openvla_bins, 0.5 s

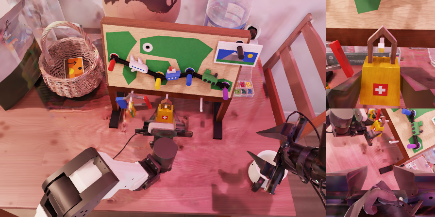R 211 80 627, -51 -18 84, 47 -88 10, 46. L 7 11 861, 7 -80 60, 100 7 -2, 49. Camera 849, 3 -52 -85

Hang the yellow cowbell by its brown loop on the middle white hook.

128 128 128 126 127 128 140 129 120 135 128 128 128 24
